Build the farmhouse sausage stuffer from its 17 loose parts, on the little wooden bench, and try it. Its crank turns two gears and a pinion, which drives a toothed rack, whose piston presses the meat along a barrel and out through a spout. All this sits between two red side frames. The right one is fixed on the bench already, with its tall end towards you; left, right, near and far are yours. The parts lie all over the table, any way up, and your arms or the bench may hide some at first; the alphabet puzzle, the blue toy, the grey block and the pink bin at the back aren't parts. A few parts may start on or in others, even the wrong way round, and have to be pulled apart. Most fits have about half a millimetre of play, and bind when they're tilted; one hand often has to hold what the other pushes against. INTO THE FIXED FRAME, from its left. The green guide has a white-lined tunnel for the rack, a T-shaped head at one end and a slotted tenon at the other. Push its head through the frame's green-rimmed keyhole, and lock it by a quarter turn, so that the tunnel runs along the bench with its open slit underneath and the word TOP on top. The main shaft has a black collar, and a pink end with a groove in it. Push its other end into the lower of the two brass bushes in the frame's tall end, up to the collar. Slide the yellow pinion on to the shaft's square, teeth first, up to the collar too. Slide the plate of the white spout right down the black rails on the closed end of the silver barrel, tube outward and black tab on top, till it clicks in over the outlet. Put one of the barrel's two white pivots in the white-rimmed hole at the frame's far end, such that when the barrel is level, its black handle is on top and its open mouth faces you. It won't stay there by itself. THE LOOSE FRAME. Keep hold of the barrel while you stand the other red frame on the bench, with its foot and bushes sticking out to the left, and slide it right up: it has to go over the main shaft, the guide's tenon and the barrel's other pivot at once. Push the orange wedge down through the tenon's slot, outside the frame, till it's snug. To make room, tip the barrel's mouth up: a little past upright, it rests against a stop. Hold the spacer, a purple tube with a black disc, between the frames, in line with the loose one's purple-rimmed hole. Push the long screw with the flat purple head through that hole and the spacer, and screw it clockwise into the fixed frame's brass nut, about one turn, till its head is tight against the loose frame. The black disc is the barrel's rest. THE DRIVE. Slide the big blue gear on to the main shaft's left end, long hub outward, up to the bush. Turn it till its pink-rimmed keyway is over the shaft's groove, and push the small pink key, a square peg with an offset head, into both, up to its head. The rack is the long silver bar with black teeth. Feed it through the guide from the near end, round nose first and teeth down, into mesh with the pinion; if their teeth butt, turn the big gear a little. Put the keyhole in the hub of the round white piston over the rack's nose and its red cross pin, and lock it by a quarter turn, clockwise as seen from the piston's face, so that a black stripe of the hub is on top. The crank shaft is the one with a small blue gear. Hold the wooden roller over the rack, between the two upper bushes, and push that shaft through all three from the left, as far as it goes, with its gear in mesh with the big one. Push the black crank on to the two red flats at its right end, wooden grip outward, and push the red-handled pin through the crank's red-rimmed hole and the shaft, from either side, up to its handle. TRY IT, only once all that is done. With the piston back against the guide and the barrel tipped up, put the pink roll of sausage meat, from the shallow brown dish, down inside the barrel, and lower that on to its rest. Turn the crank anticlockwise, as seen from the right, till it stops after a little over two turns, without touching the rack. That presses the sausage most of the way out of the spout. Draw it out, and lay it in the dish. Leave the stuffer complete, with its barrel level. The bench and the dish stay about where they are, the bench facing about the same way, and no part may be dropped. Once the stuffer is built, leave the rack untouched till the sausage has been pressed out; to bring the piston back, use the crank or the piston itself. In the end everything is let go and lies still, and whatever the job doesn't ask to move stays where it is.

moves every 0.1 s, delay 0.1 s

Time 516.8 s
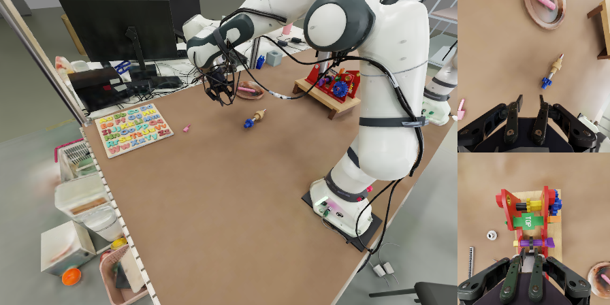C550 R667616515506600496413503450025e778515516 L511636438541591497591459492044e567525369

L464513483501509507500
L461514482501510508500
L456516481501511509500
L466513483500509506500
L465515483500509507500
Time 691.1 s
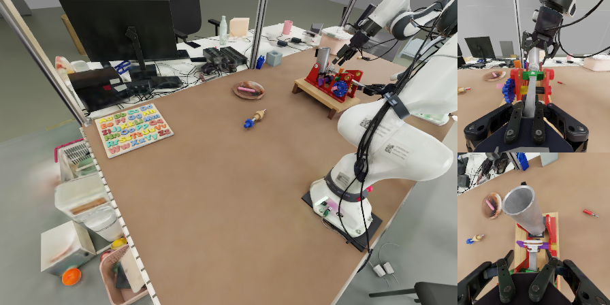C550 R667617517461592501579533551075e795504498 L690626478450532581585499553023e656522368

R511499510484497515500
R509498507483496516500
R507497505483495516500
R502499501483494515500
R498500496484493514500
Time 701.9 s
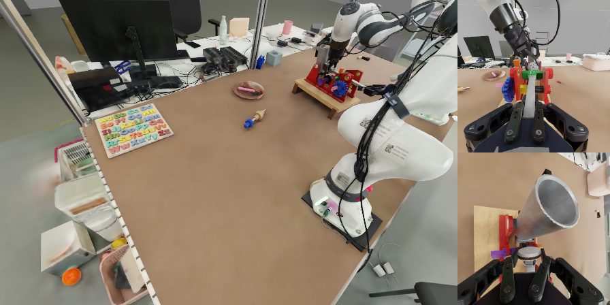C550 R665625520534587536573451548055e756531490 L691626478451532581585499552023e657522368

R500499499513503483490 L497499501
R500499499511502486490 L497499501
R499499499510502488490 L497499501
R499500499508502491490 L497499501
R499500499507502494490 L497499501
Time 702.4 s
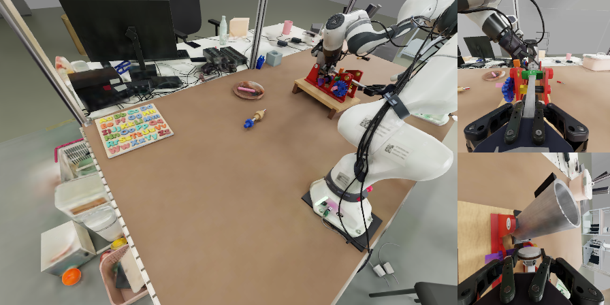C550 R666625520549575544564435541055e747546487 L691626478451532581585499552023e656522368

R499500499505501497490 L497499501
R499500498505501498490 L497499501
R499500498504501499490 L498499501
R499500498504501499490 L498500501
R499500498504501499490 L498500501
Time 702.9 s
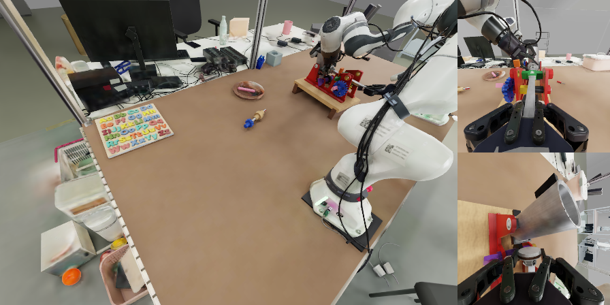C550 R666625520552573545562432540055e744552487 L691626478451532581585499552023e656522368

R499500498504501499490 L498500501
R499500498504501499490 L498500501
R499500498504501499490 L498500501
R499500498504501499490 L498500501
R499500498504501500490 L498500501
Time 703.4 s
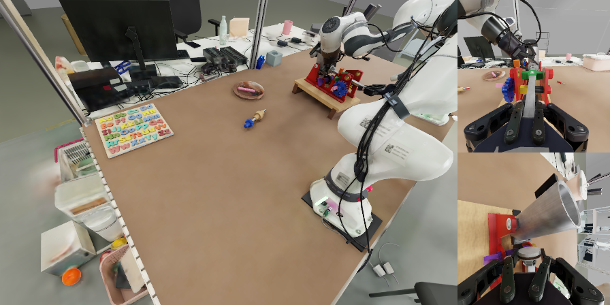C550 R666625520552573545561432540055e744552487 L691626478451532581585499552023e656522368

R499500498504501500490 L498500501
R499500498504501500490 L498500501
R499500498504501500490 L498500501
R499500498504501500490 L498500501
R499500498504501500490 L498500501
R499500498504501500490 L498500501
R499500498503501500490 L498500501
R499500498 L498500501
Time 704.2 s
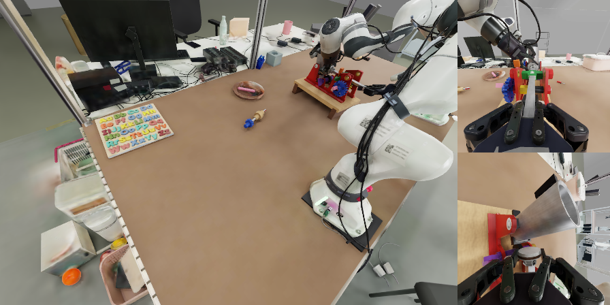C550 R666625520552571546561431538055e744553486 L691626478451532581585499552023e656522368

R499500498 L498500501
R499500498 L498500501
R499500498 L498500501
R499500498 L498500501
R499500498 L498500501
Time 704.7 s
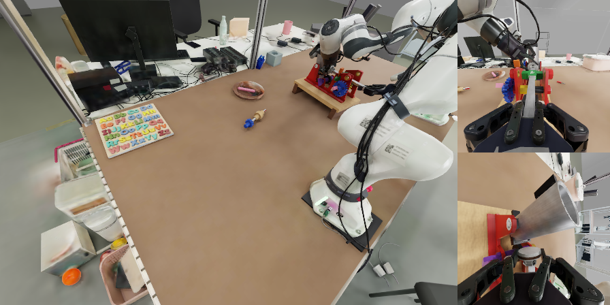C550 R666625520553571547561430537055e743554486 L691626478451532581585499552023e656522368

R499500498 L498500501
R499500498500501501524 L498500501
R499500498500501501524 L498500501
R499500498500501501524 L498500501
R499500500501501501517
R501498505500502501508 L504500497
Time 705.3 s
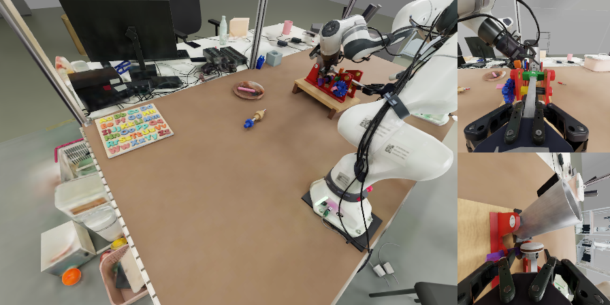C550 R665626518552571548560430538074e743555485 L689626479450532581585499553023e656522368

R501497508 L504501496
R502496508 L504501496
R502497509 L504501496
R502497509 L504501496
R502497509 L504501496
R502497509 L504501496
R502497509 L504501496
R502497509 L504501496
R502497508 L504500497
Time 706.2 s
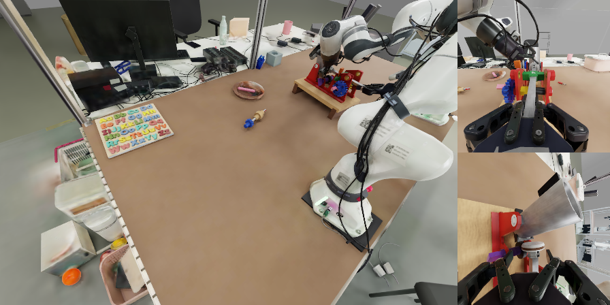C550 R665626518552571548561430537078e743555485 L689626479450532581585499553023e656522368

R499494502 L503500498
R496490496 L502500499
R494487490 L502500500
R492487488 L502500500
R487484485 L502500500
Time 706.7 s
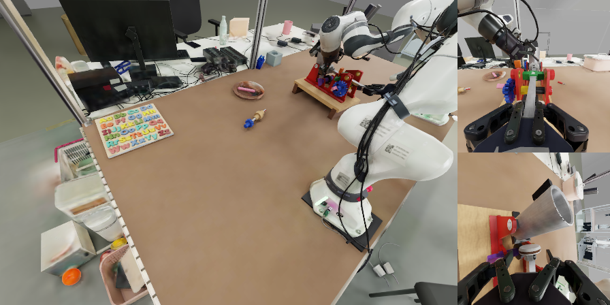C550 R664622519552572546563431536078e742557486 L690626478450531581585499553023e656522368

R485482484500495502500 L502500500
R486488488500495502500 L502500500
R491494494500495501500e494528499
R496497498500496499500e496521500
R498499502500497499500
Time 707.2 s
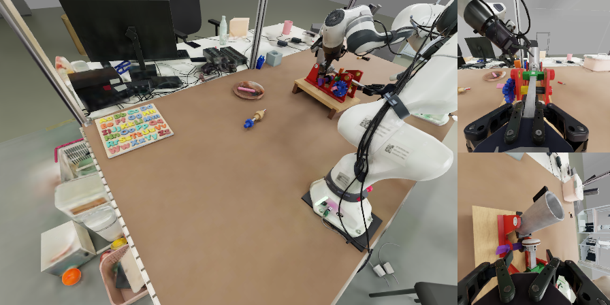C550 R661617514550573547564433537078e740566485 L690626478450531581585499553023e656522368

R499500504
R499499504
R500499503501498498500
R500498502501497498500
R501498502501497498500
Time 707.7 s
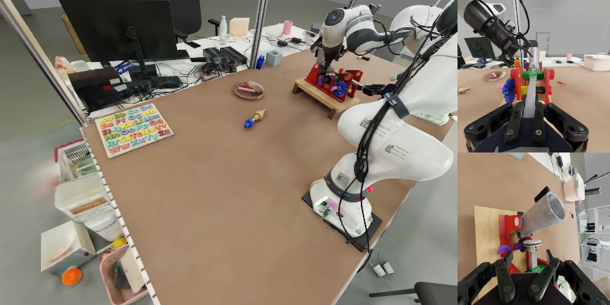C550 R660618514549574546565434537078e739569486 L690626478450531581585499553023e656522368

R501498502501497498500
R501498503501497498500
R501498503501497498500
R501498503501497498500
R501498503501497498500
R500497503501498499500e500502499
R499495503501498500500e501497499
R496493502500500502500e502489501
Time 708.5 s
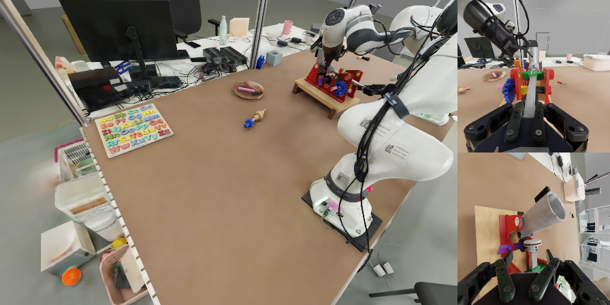C550 R660617514549574546565434538078e739569486 L690626478450531581585499553023e656522368

R494490501499502505500e504478502
R490485499498504509500e507465504
R488480497497505512500e512451505
R489477495496508514500e517437507
R493473492494511516500e523426509
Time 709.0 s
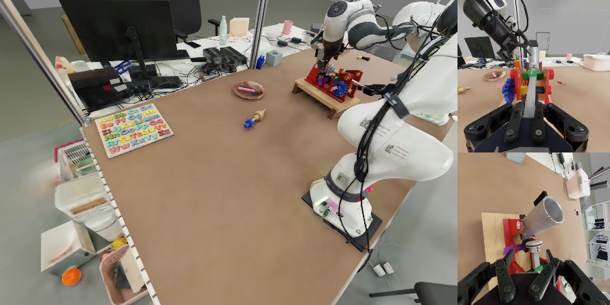C550 R656615514544580542573441535078e740564487 L690626478450532581585499553023e656522368

R498470489493513517500e530419509
R503468484492516518500e538415509
R510468480489519518500e546412510
R517468478488521518500e554412511
R524467477487523519500e563412511
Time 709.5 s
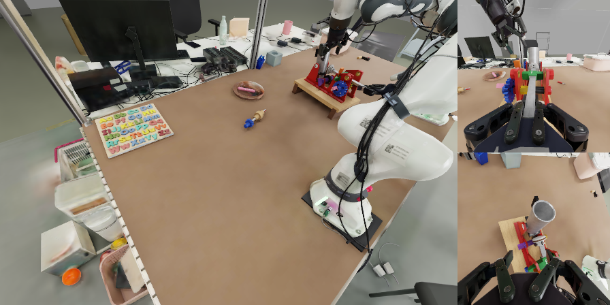C550 R650603511528592526591465523078e748544491 L690626478450532581585499553023e656522368

R530467475486526519500e572414511
R537468474485528519500e580418511
R543469473484529518500e587424510
R548471474484530518500e593432509
R552474475484532517500e597440508
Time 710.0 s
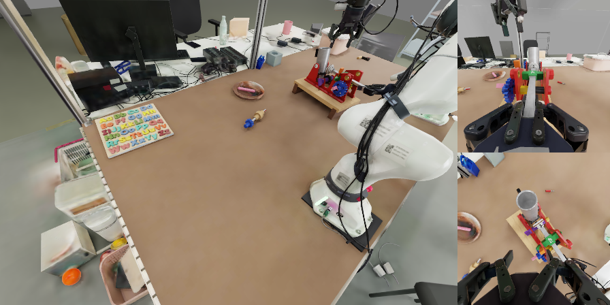C550 R653589503508600502599493492078e768520495 L690626478450532581585499553023e656522368

R556478477483532516500e600449507
R558482480483532515500e601458505
R559486484484532514500e600467503
R558490487485532512500e597475501
R557494489485531511500e593483500
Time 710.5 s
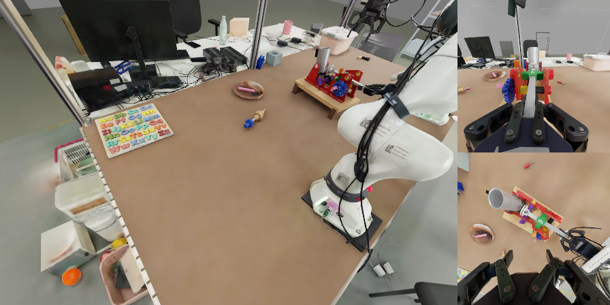C550 R666578496484597483588506452078e796504497 L690626478450532581585499553023e656522368

R554497493485529510500e588490499
R550500496487527510500e581495498
R546503499488524509500e574500497
R541505499490521508500e565503497
R536506500492518506500e555504496
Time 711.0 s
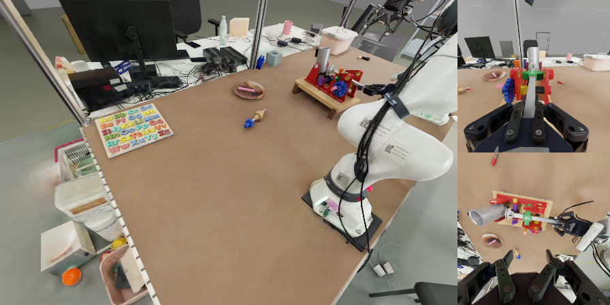C550 R680574494466590474565503424078e821501496 L690626478450532581585499553023e656522368

R529506500494514505500e544505496
R522505499496510504500e533504497
R515505499498506503500e523503498
R510504499500503502500
R507504499
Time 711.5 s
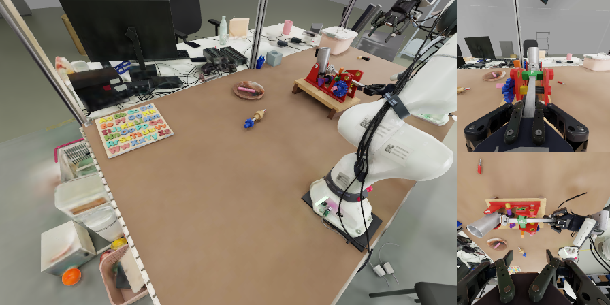C550 R687575494459587473554499416078e832501495 L690626478450532581585499553023e656522368

R505504499
R505504499
R505504499
R505503500
R505503500
R505503500
R505503500
R505503500
R505503499
R504502499
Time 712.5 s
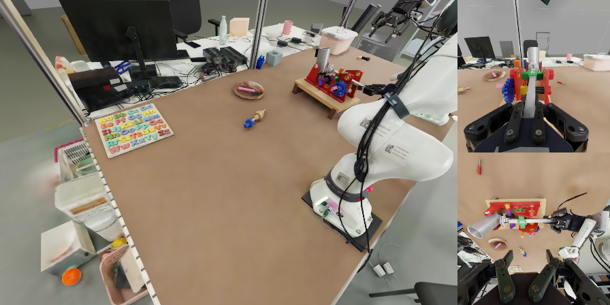C550 R688575494458587474553500415078e834502495 L690626478450532581585499553023e656522368

R502500500
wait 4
L502500497
L503500494
L505500491
L507500488
L509500485
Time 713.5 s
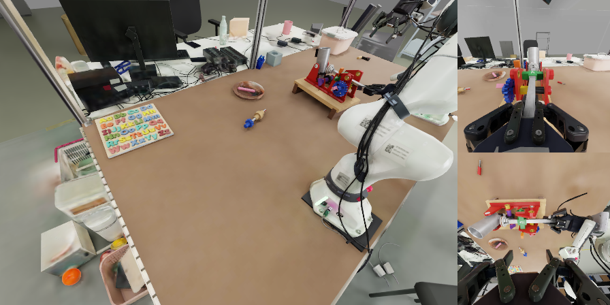C550 R689575494457587474553500415078e835502495 L690626478450532581585499553023e656522368

L511500482
L512500480
L512500479
L510499481
L511499480
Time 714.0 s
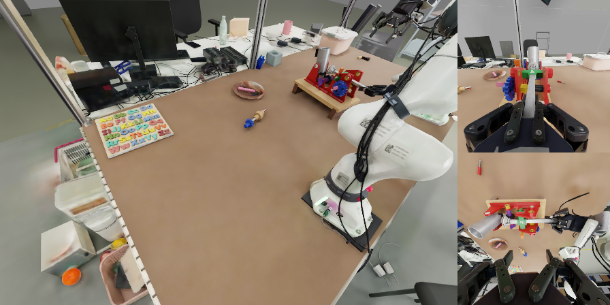C550 R689575494457587474553500415078e835502495 L692626476450532581585499553023e657522367

L512499478
L512499478
L513499477
L514499476
L513499477
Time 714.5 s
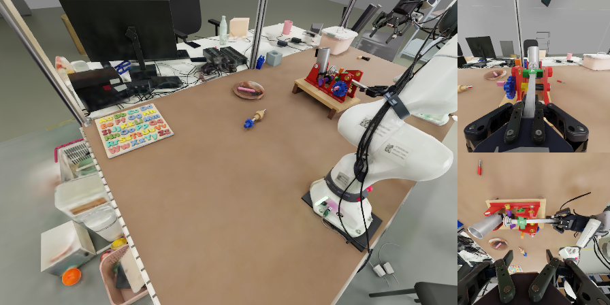C550 R689575494457587474553500415078e835502495 L693626475450532580585499553023e657522367

L512499479
L511499481
L510499482
L510499482
L509499484
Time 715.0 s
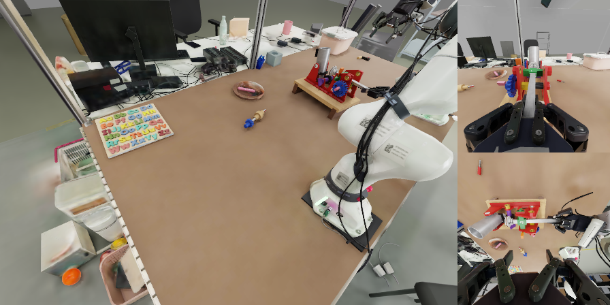C550 R689575494457587474553500415078e835502495 L694626473450532580585500553023e658522366

L508499486
L507499487
L506499488
L506499489
L505499490
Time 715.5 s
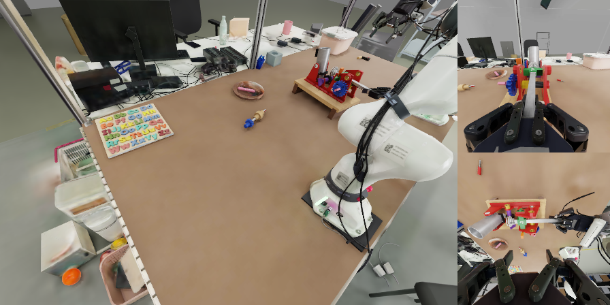C550 R689575494457587474553500415078e835502495 L695626472450532580585500553023e658522366

L505499490
L504499491
L504499491
L503499492
L503499492
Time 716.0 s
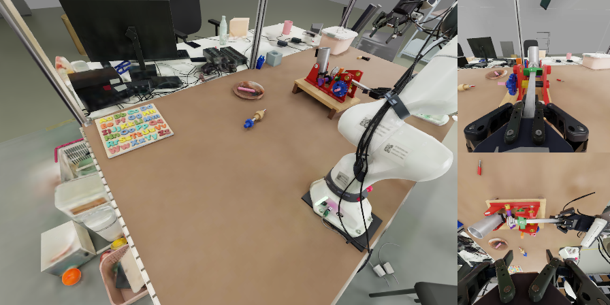C550 R689575494457587474553500415078e835502495 L695626471450532580585500553023e658522366

L503499492
L503499493
L502498493
L502498494
L501498495
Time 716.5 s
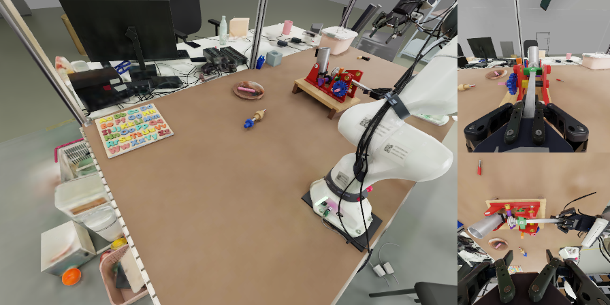C550 R689576494457587474553500415078e835502495 L695626470450531581585500553023e658522366

L501498496
L500498497
L500498497
L499498497
L499498498
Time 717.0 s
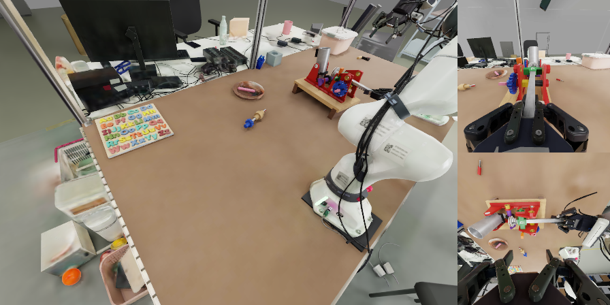C550 R689576494457587474553500415078e835502495 L696627470450531581585500553023e658522365

L499498498
L499498498
L498498499
L498498499
L498498499
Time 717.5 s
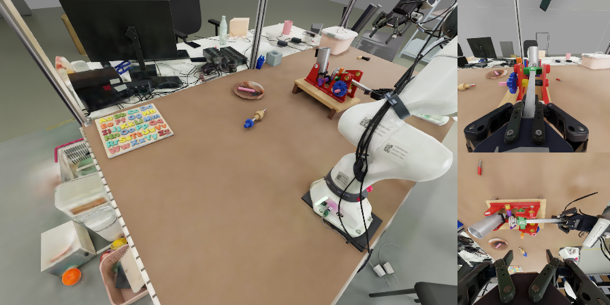C550 R689576494457587474553501415078e835502495 L696627469450531581585500553023e658522365

L498498500
L497498501
L496498501
L496498502
L495498503
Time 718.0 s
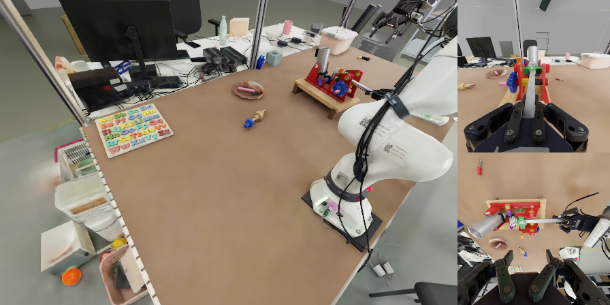C550 R689576494457587474553501415078e835502495 L697627468451532581585500552023e658522365

L495498504
L495498504
L494498504
L494498504
L494498504
L494498504
L494498504
L494498504
L494498504
L494498504
L494498504
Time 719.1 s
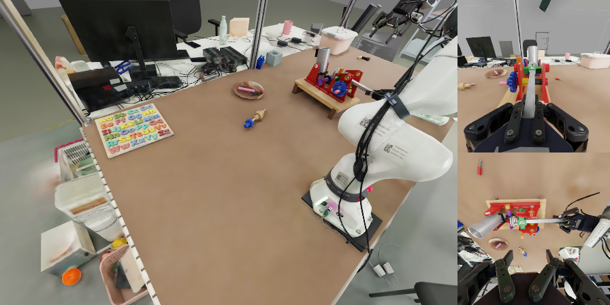C550 R689576494457587474553501415078e835502495 L697627468451532581585499552023e658522365

L495498504
L496498503
L498499502
hold
hold
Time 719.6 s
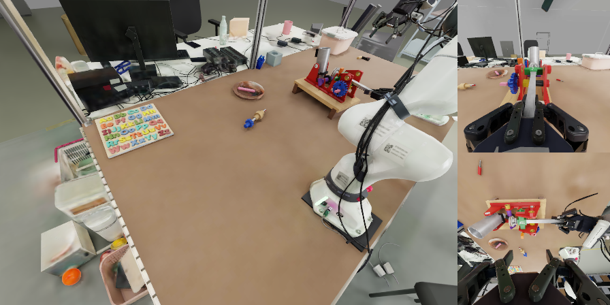C550 R689576494457587474553501415078e835502495 L696626469450532581585499553023e658522365

hold
L501500501500501500521
L501500501500501500521
L501500501500501500521
L502501501500501500513
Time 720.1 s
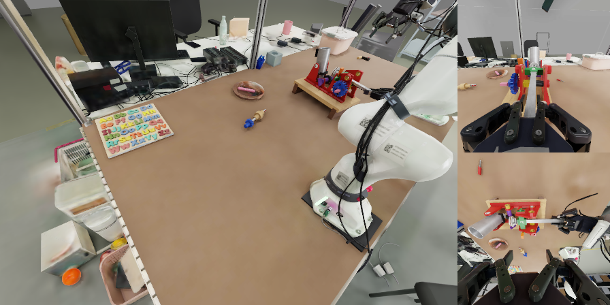C550 R689575494457587474553501415078e835502495 L695626469450531581585499553036e658522365

L503502500
L503503500
L503503500
L504502500
L504502500
L504502500
L504502500
L504502500
L504502500
L504502501
L510497489
L517492478
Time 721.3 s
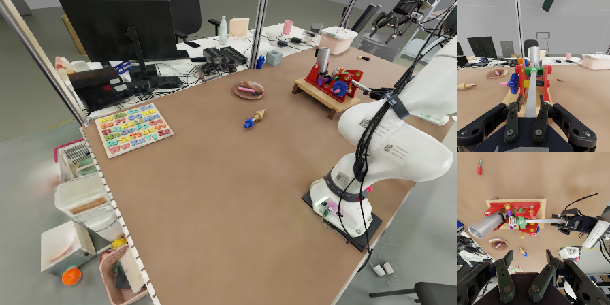C550 R689575494457587474553501415078e835502495 L695626469450532581585499553044e657521364

L523487467
L523482460
L519472459
L515464462500497502500
L506447474500497502500
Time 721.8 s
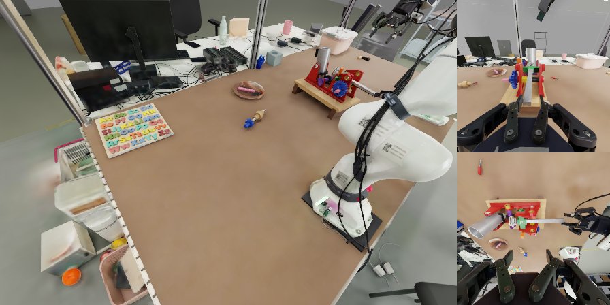C550 R689576494457587474553501415078e835502495 L705622458453532582586497550044e657519360

L498434484499497503500
L493424492498497503500
L491421494498497503500
L491421494497497503500
L492423494497498503500
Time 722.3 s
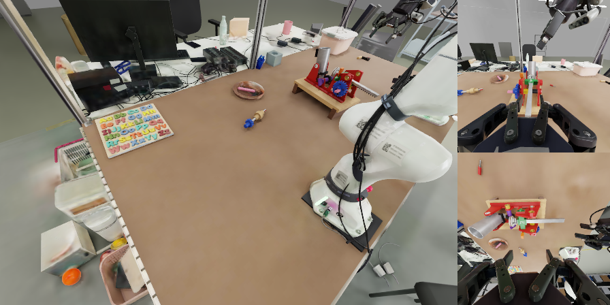C550 R689576494457587474553501415078e835502495 L708597454453531583586496551044e649512353

L493425494497498503500
L494425496497497502500
L495448496497497502500
L497472497496497502500
L497492498496497503500
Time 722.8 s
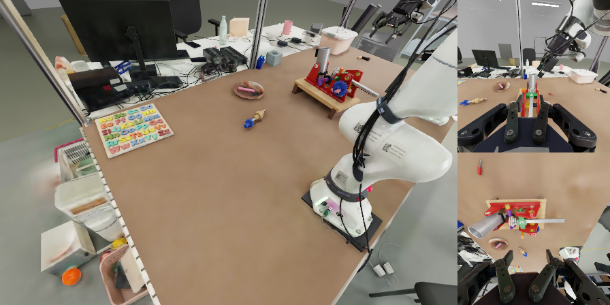C550 R689576494457587474553501415078e835502495 L706571453454530583586495550044e639506347

L498501499496497504500
L498503499497497503500
L499503499497497503500
L499503499497497503500
L499503499497497503500
L499503499497497503500
L499503499497497503500
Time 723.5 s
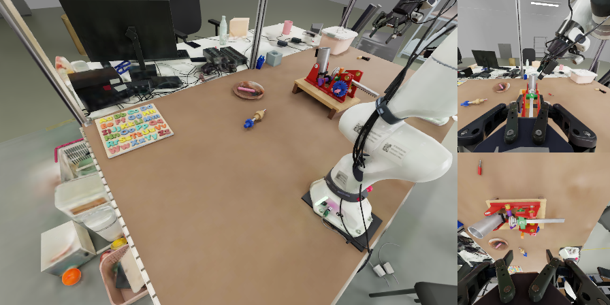C550 R689576494457587474553501415078e835502495 L706569453453531583586496550044e638505346

L500502500497497503500
L501501501498498502500
L502500502
L502499502
L502499501
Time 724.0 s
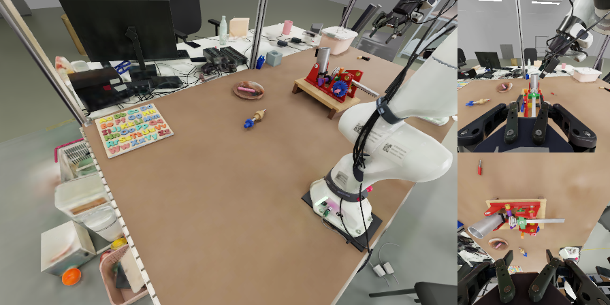C550 R689576494457587474553501415078e835502495 L705570453451531582586499552044e639506347

L501499501e503501502
L499500502498499501500e502501502
L496503503497498502500e502501503
L492505504495498503500e501501503
L488508506493498503500e500501504
L484511507491498504500e499501505
